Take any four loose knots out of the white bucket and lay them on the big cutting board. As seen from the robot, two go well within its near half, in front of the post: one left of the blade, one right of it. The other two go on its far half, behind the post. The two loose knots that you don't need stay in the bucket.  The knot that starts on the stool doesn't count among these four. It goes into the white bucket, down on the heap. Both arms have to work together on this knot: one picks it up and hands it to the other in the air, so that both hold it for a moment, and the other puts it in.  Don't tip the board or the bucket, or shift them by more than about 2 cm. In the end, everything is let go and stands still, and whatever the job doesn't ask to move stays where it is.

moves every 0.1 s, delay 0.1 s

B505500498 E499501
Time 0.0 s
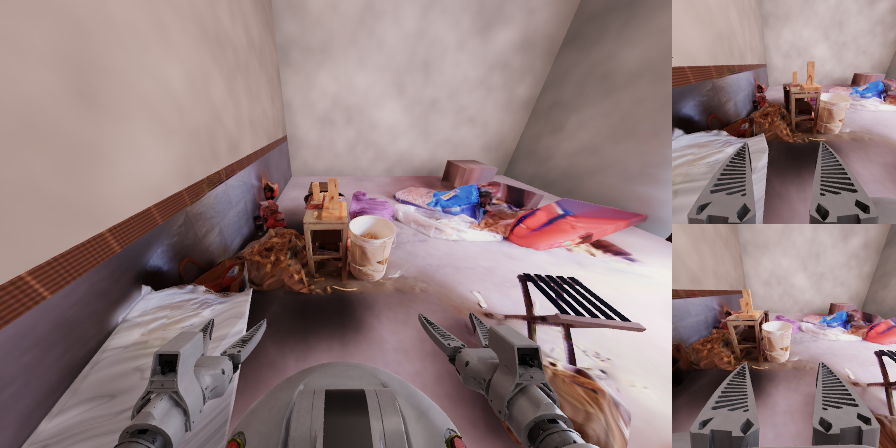C531 R570616326500536593600499500119e551565165 L439617323499539592600502501119e439560161 E500530

B510500499
B515500500
B519500500
B521500500
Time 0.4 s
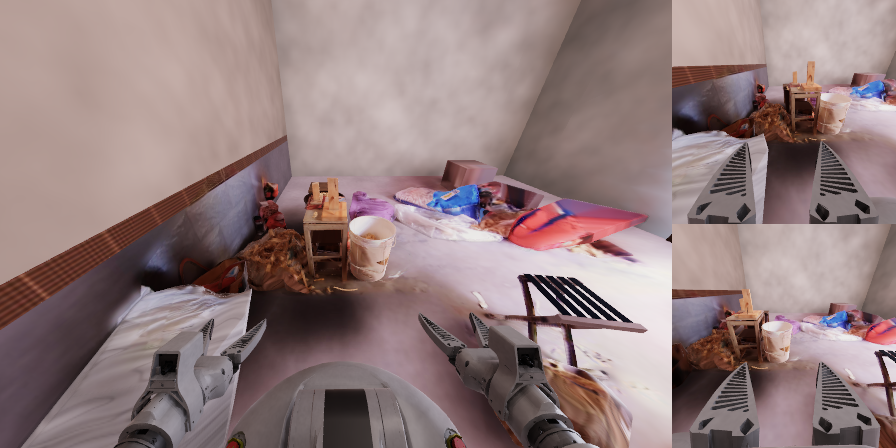C531 R570614326502536593600499498119e548564164 L439616324500539592600502499119e436559163 E500530

B522500500
B522500500
B522500500
B522500500
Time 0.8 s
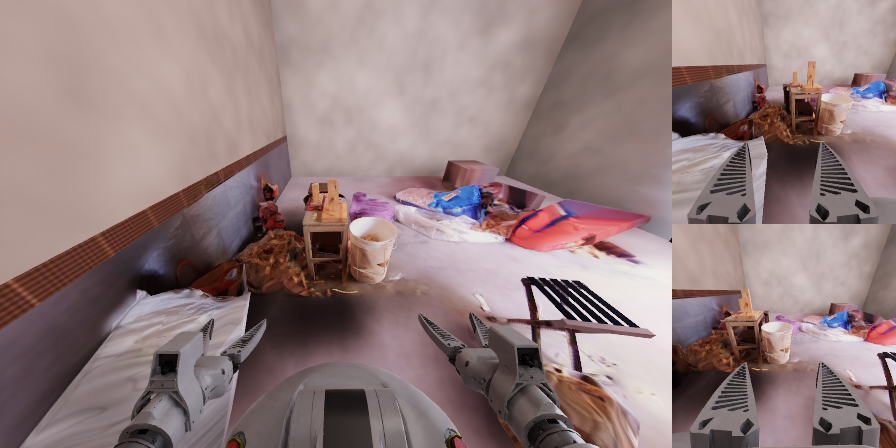C530 R571613330499536593600499501119e553563169 L440615326498539592600502501119e442558164 E500530

B522500500
B522500500
B523500500
B523500500
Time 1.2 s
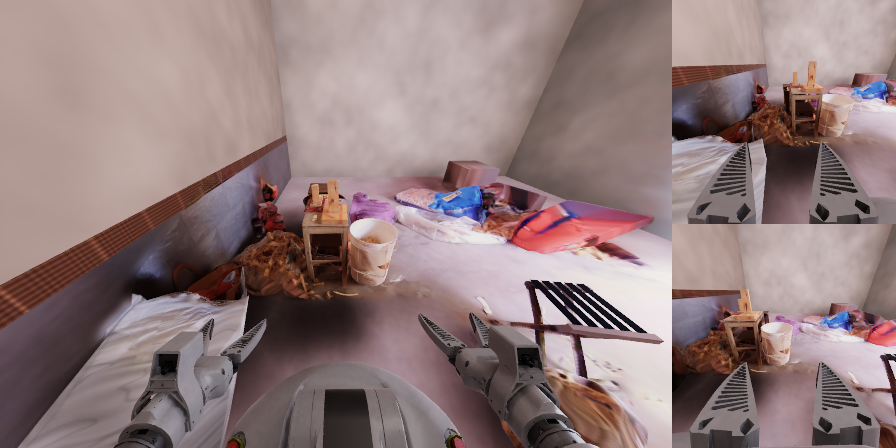C531 R569614329500536593600499501119e550563167 L438615325498539592600502501119e439558163 E500530

B523500500
B523500500
B522500500
B522500500
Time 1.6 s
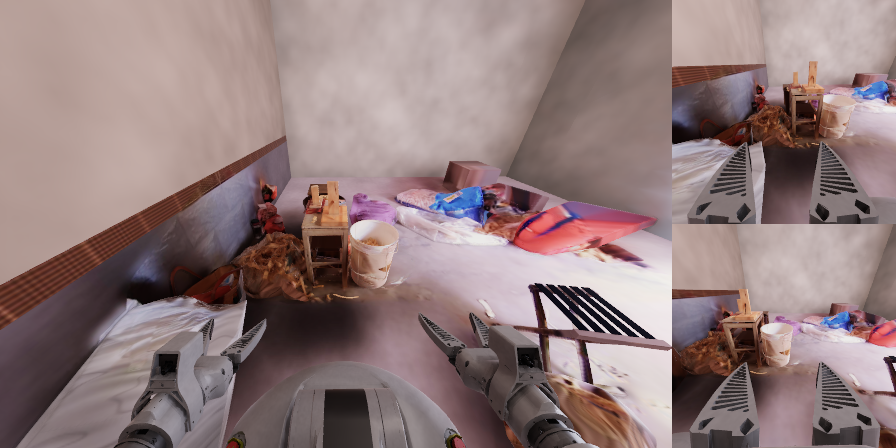C530 R571613330500536593600499501119e553562168 L440614326498539592600502501119e441558164 E500530

B522500500
B522500500
B522500500
B522500499
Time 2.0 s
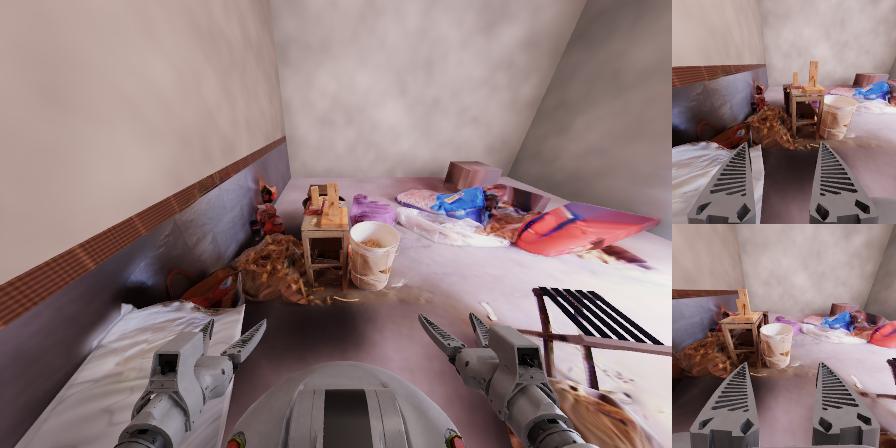C531 R570613331499536593600499502119e554562169 L440614325497539592600502502119e442558163 E500530

B522500500
B523500500
B523500500
B523500500
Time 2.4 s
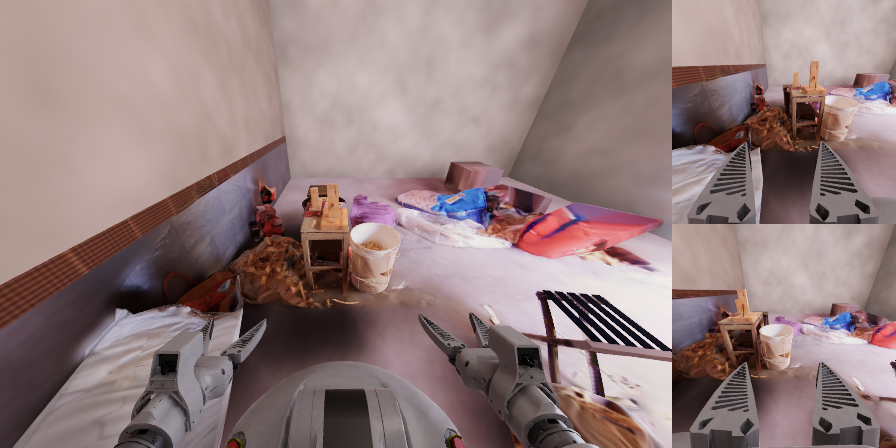C530 R567611334500536593600499500119e548560172 L436612330499539592600502501119e437556169 E500530

B523500500
B522500500
B522500500
B522500500
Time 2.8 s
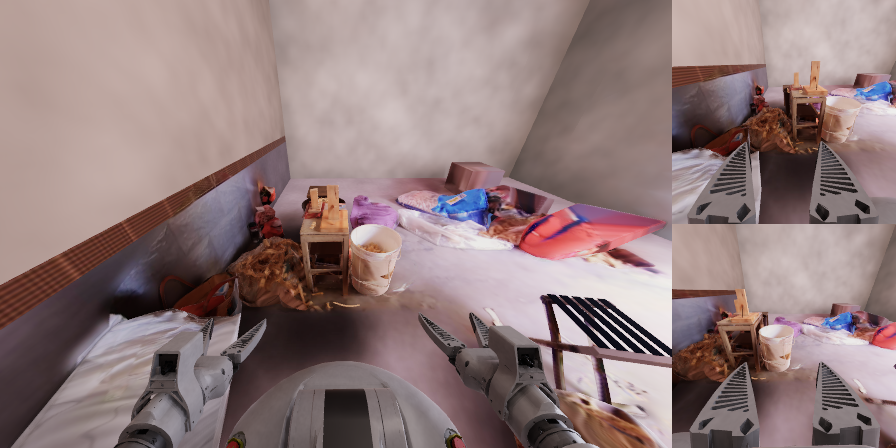C530 R569613331500536593600499500119e550563169 L438615328499539592600502500119e438558166 E500530

B522500500
B522500500
B522500500
B522500500
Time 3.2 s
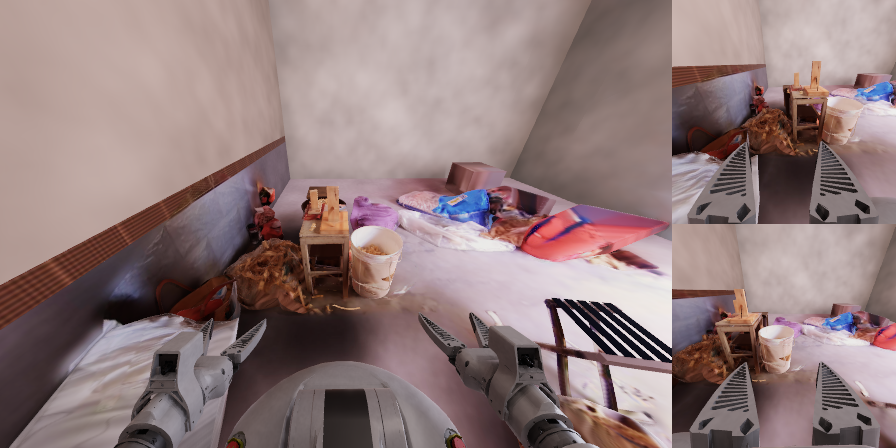C530 R569613329500536593600499501119e551563167 L438615325498539592600502501119e439558163 E500530

B523500500
B523500500
B523500500
B523500500
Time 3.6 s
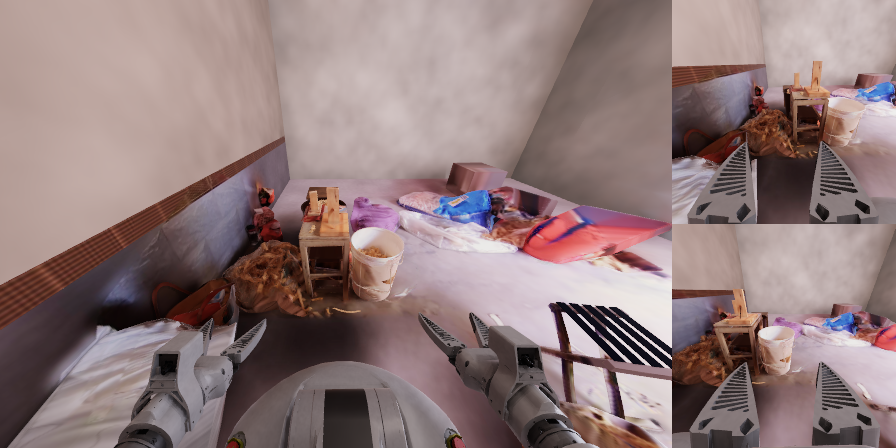C531 R571614331500536593600499500119e552563169 L440615327499539592600502501119e440559165 E500530

B522500500
B522500500
B522500500
B522500500
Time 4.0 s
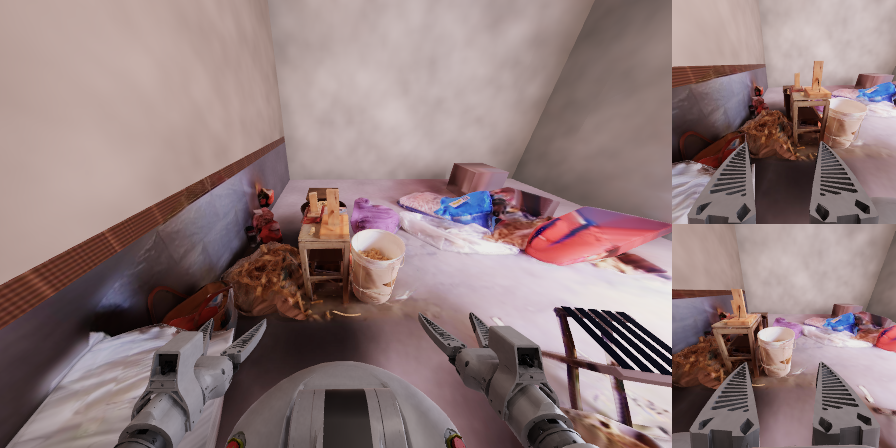C531 R572612331500536593600499500119e552562169 L441614328499539592600502500119e441557166 E500530

B522500500
B522500500
B522500500
B523500500
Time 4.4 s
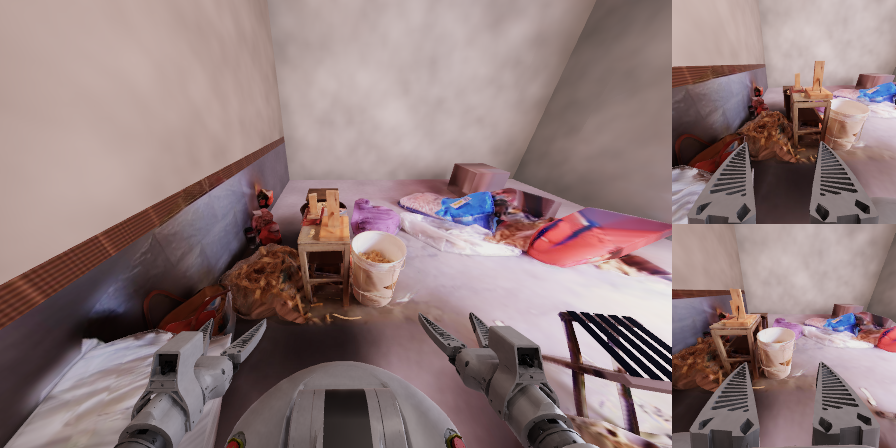C530 R571614329500536593600499500119e552563167 L440615325499539592600502501119e440558164 E500530

B523500500
B523500500
B523500500
B522500500
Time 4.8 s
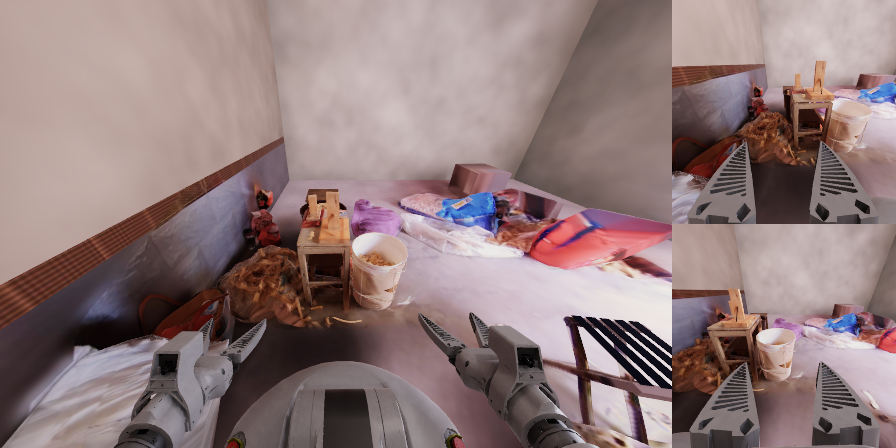C531 R572618332500536593600499501119e554567170 L441619328498539592600502501119e442562166 E500530

B522500500
B522500500
B522500500
B522500500
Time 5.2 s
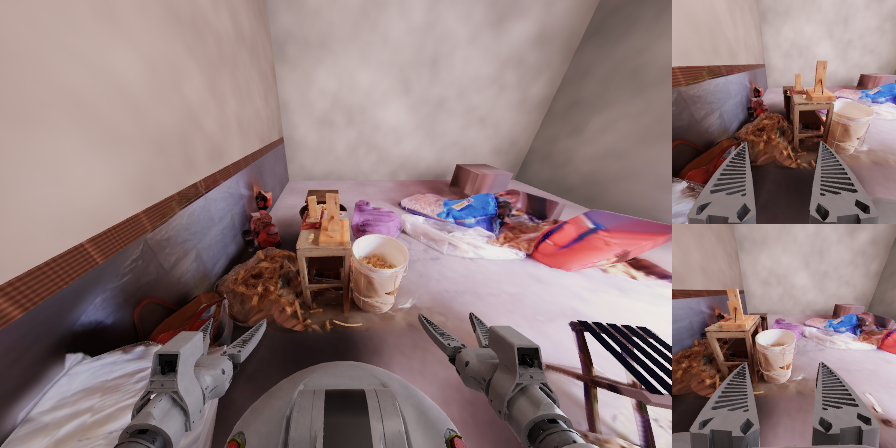C530 R572613332500536593600499501119e554563170 L441615328498539592600502501119e442558166 E500530

B522500500
B522500500
B523500500
B523500500
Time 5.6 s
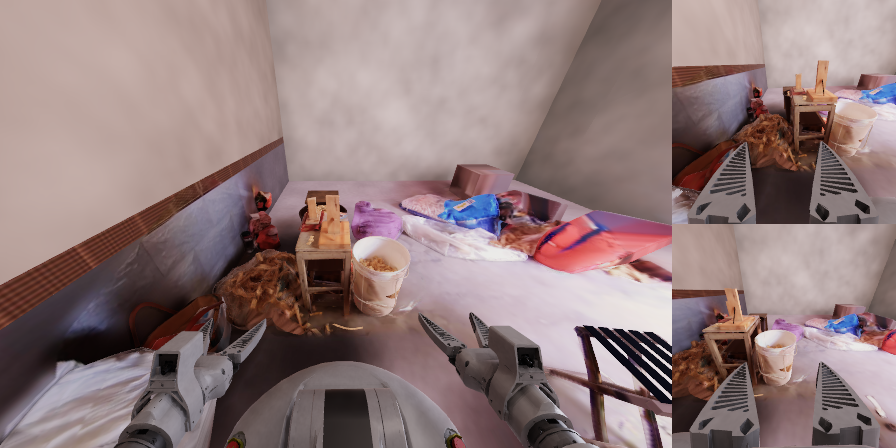C531 R568610332500536593600499501119e550560170 L437612328498539592600502501119e438555166 E500530

B523500500
B523500500
B522500500
B522500500
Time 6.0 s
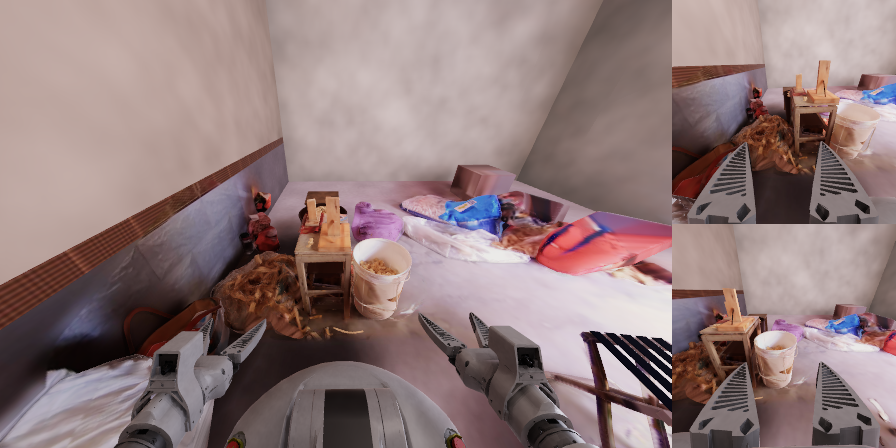C531 R568616327500536593600499500119e549565165 L437617324499539592600502500119e437560162 E500530

B522500500
B522500500
B522500500
B522500500
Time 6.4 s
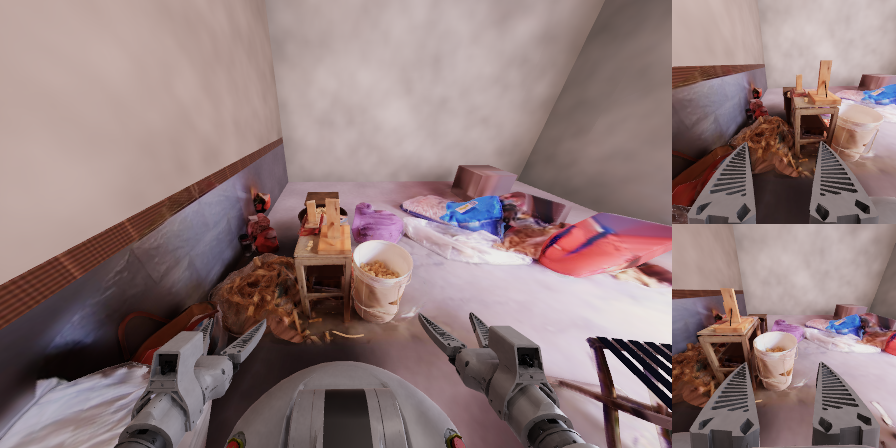C530 R572615329500536593600499501119e554565167 L441617325498539592600502501119e442560163 E500530

B522500500
B523500500
B523500500
B523500500
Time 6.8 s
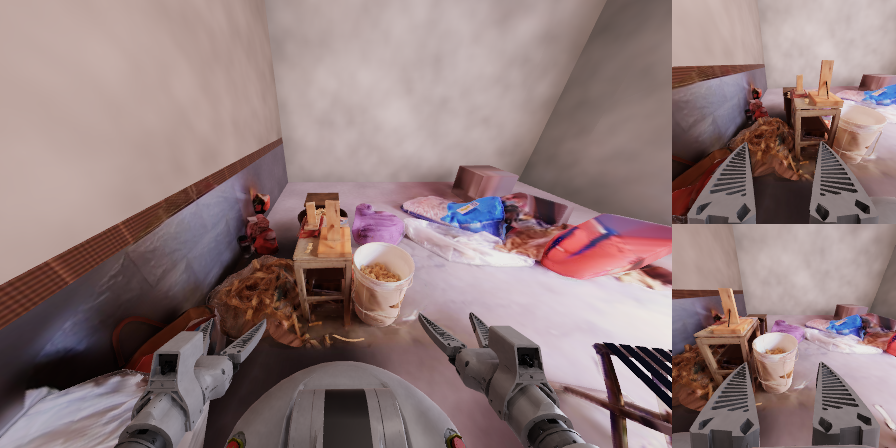C530 R569611328500536593600499500119e549560167 L438612325499539592600502501119e438556163 E500530

B523500500
B522500500
B522500500
B522500500
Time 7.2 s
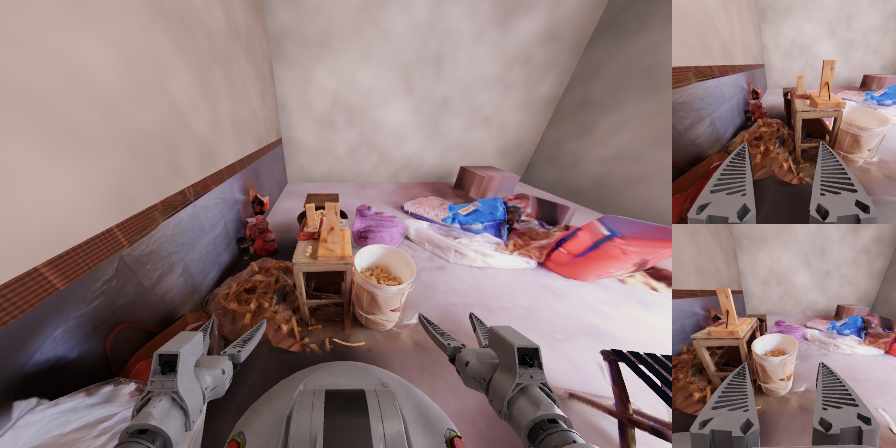C530 R569614330500536593600499500119e550563168 L438615327499539592600502500119e438559165 E500530

B522500500
B522500500
B522500500
B522500500
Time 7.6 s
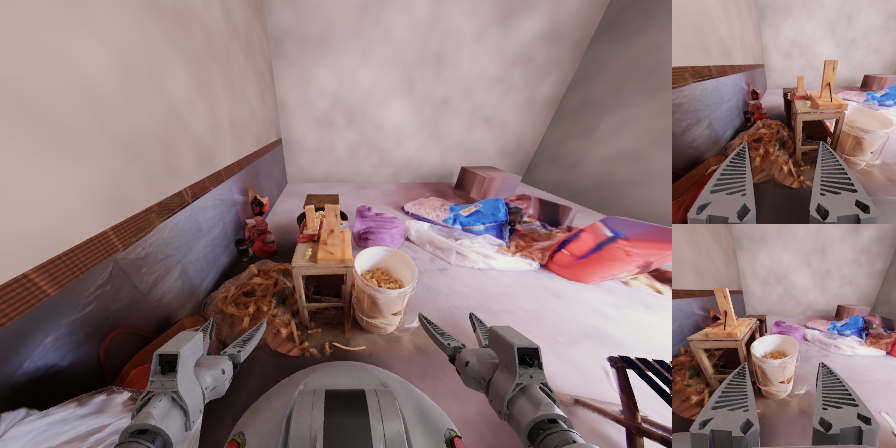C530 R568609328500536593600499500119e549558166 L437610324499539592600502501119e438554162 E500530

B523500500
B523500500
B523500500
B523500500
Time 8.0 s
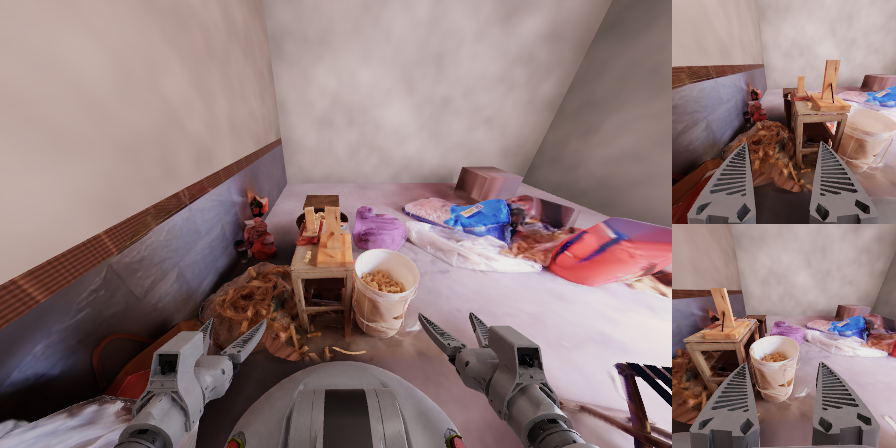C530 R569615329501536593600499499119e548564167 L438616327500539592600502500119e436560165 E500530

B522500500
B522500500
B522500500
B522500500
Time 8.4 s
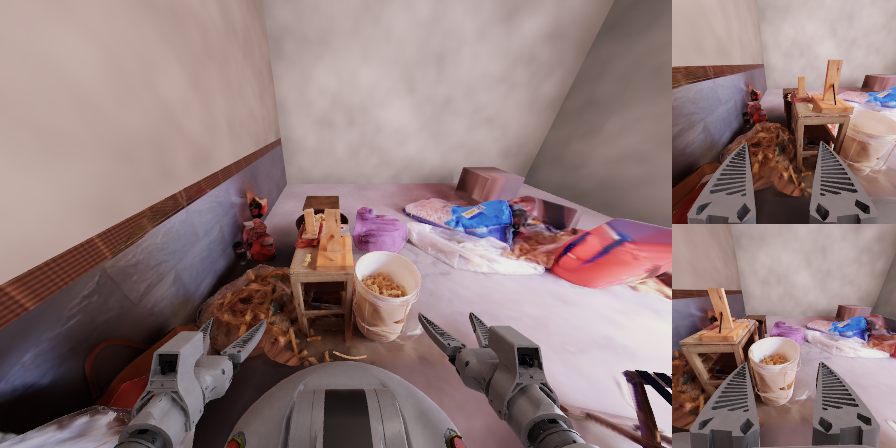C530 R570615328500536593600499500119e551565166 L439617325499539592600502500119e439560163 E500530

B522500500
B522500500
B522500500
B522500500
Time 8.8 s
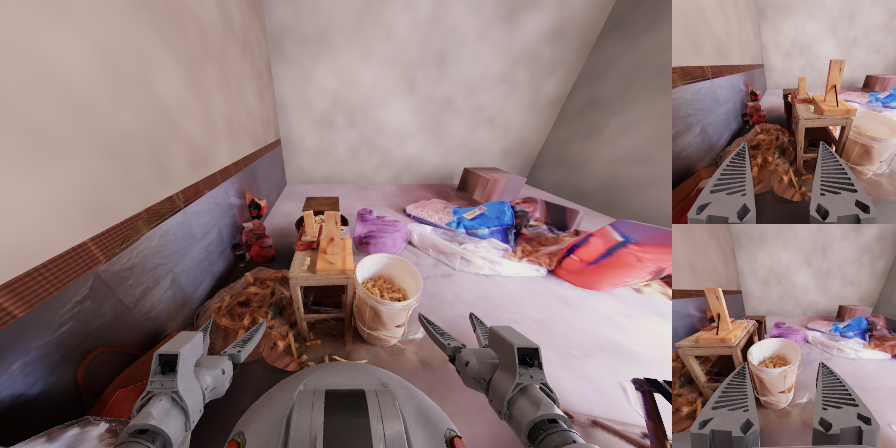C530 R572613328500536593600499500119e552562167 L441614325499539592600502500119e440557163 E500530

B523500500
B523500500
B523500500
B523500500
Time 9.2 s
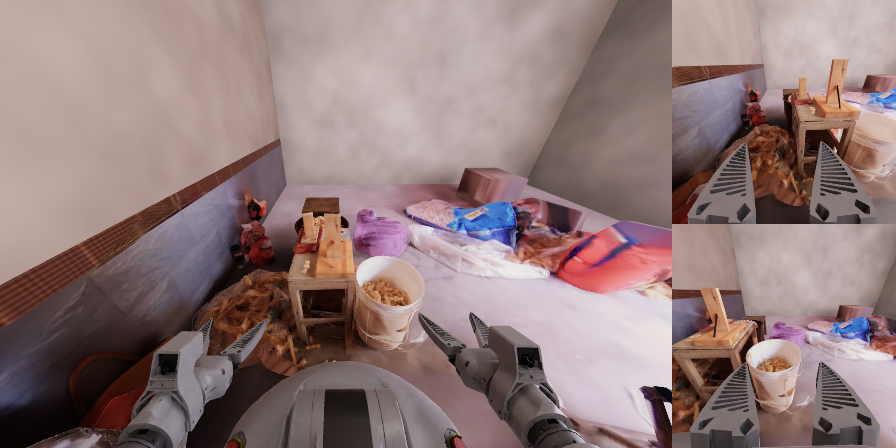C530 R568611332501536593600499500119e548560171 L437612329499539592600502500119e436555167 E500530

B522500500
B522500500
B522500500
B522500500
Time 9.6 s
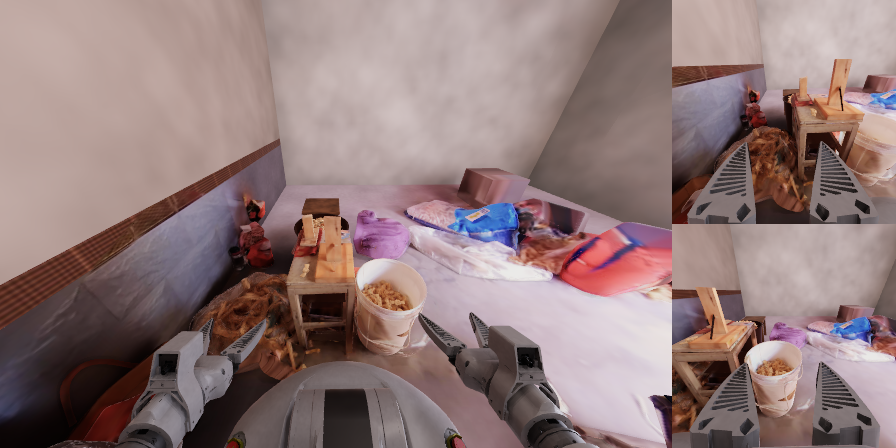C531 R569616329500536593600499500119e549566168 L438618326499539592600502500119e437561164 E500530

B522500500
B522500500
B523500500
B523500500
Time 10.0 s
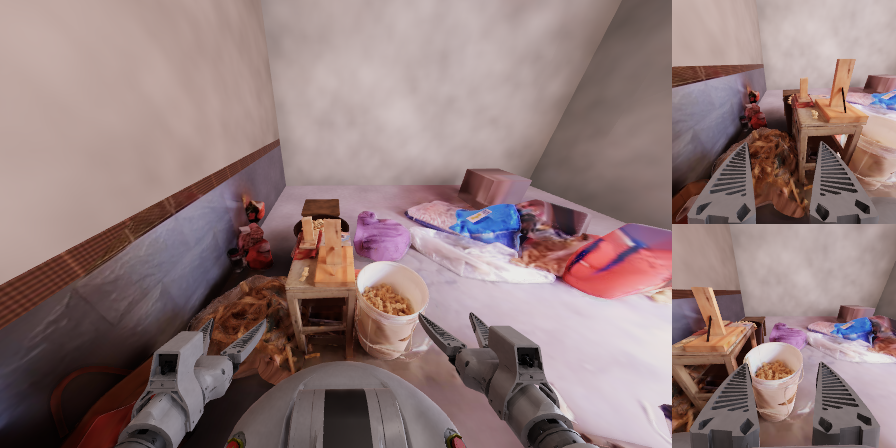C530 R571619328500536593600499500119e551568167 L440620325499539592600502500119e439564163 E500530

B523500500
B523500500
B522500500
B522500500
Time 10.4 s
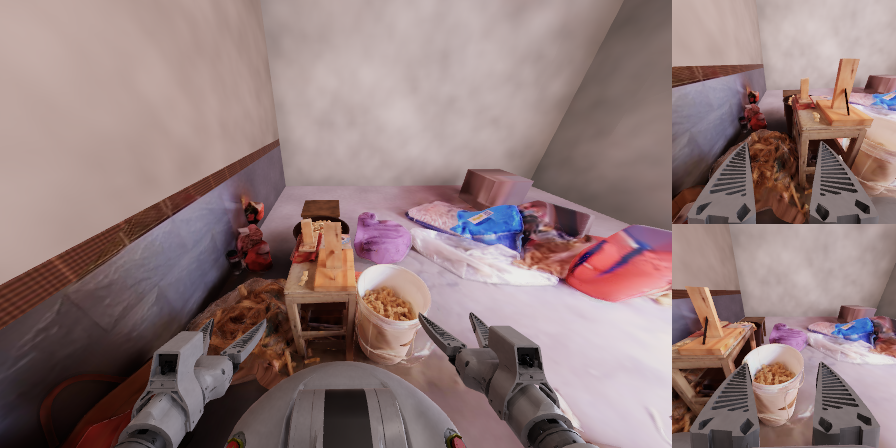C531 R569616327500536593600499500119e550566165 L438618323499539592600502501119e439561161 E500530

B522500500
B522500500
B522500500
B522500500
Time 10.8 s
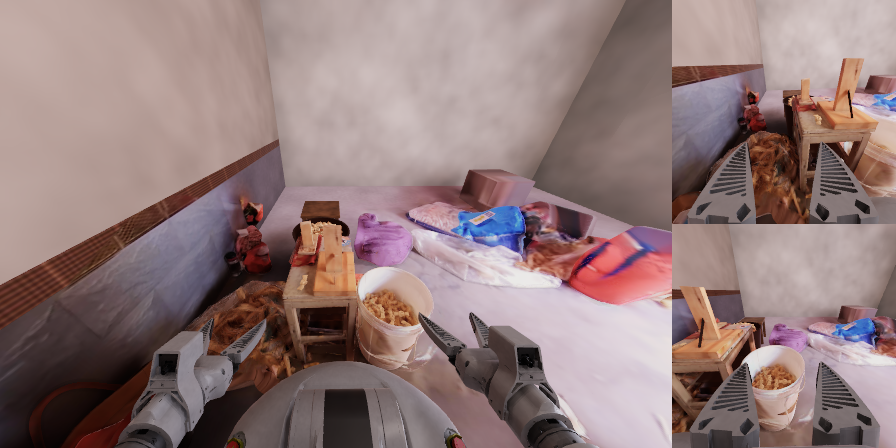C531 R572615328501536593600499500119e552565166 L441617325499539592600502500119e440560163 E500530

B522500500
B522500500
B523500500
B523500500
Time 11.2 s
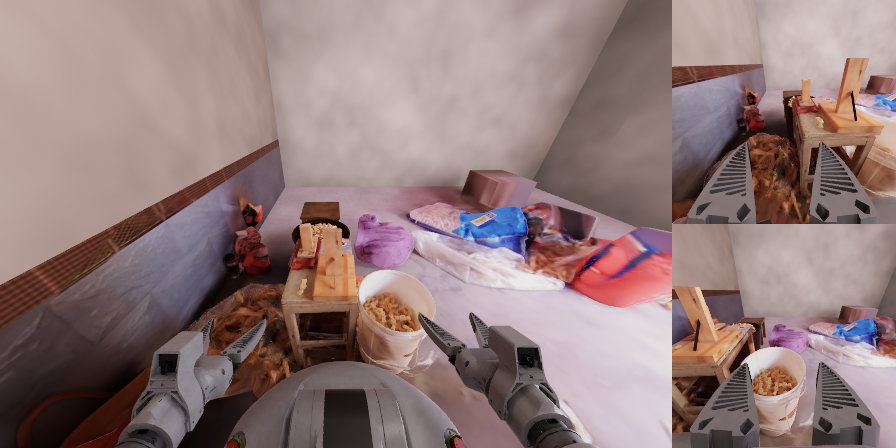C531 R571615330500536593600499501119e553564168 L440616326498539592600502501119e441560164 E500530

B523500500
B518500500
B512500500
B508500500
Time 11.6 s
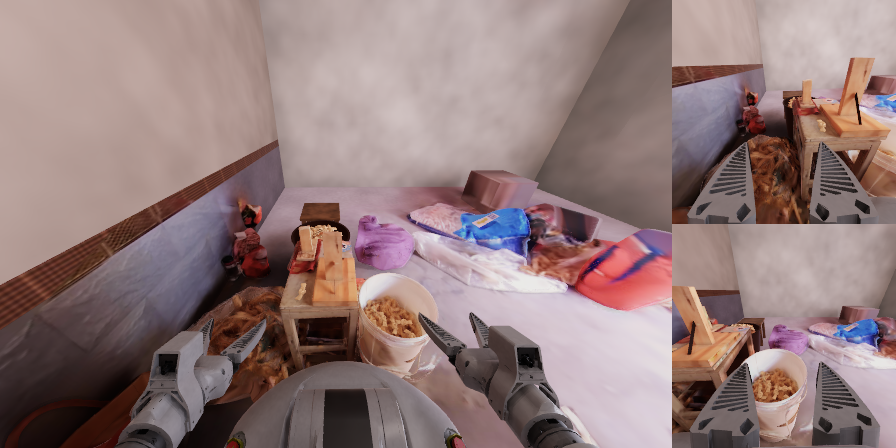C531 R570615334500536593600499500119e550564172 L439616330499539592600502500119e438559168 E500530

hold
hold
hold
hold
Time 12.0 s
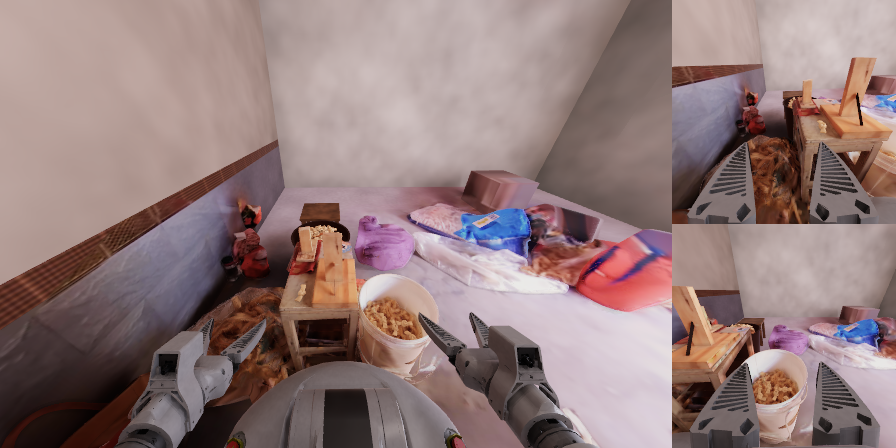C531 R570615333500536593600499500119e550565172 L439616330499539592600502500119e438559168 E500530

hold
R499504510498498496495
R497509520497496493495
R495510536496492488488
R494513546495490484490
R493513555494489482485
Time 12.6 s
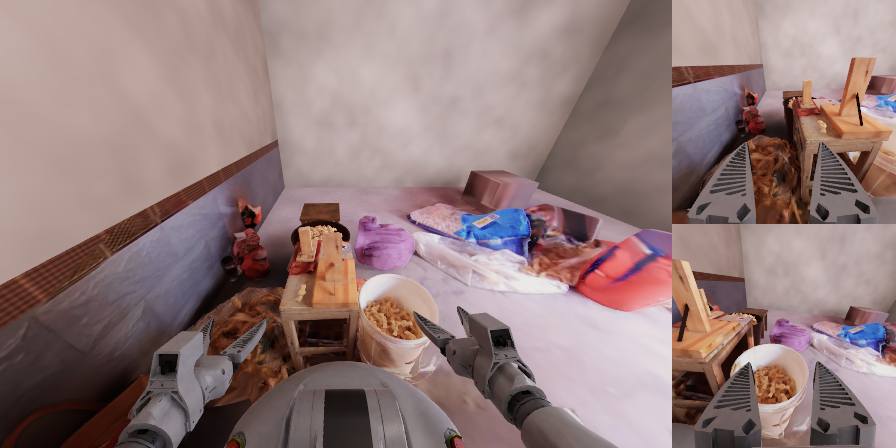C531 R568621342498542591599487508106e558579181 L439616330499539592600502500119e438559168 E500530

R490515559494488481490
R492514564494487479484
R493515566493486478488
R498517567493486477481
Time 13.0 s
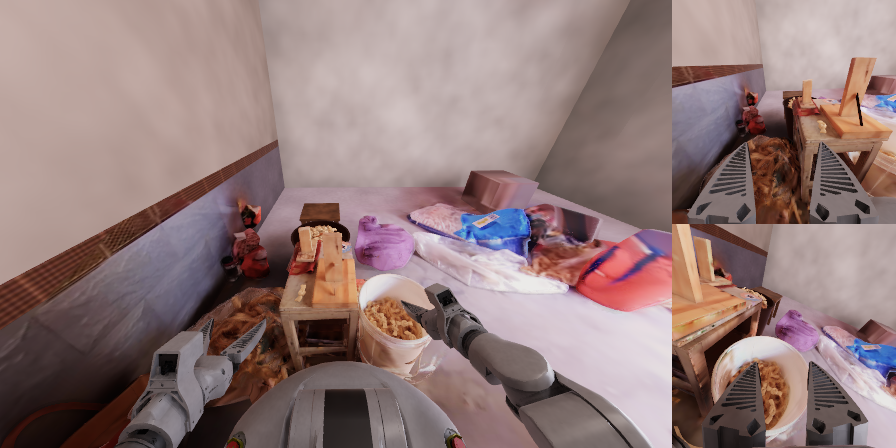C531 R563631363495554584589464528084e578602212 L439616330499539592600502500119e438559168 E500530

R502519567493487475487
R508520549489485476484
R515517534486484478490
R517512519483485483491
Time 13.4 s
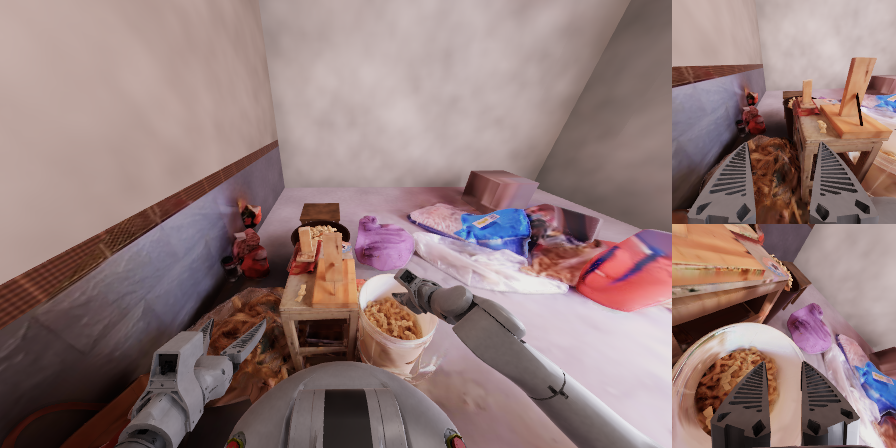C531 R559645381495569572565447555059e598602251 L439616330499539592600502500119e438559168 E500530

R517504512482487487500
R518500507483488488492
R518500505482488488494e516455554
R516502504481487488491
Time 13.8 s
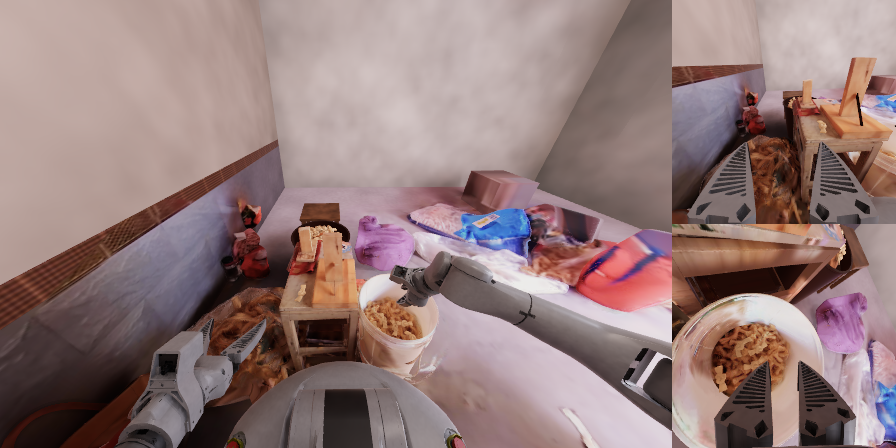C531 R562655378497589546541459581048e610586276 L439616330499539592600502500119e438559168 E500530

R515501506481486489494
R514510507483486490493
R512520507485485491500
R508540504489486495500
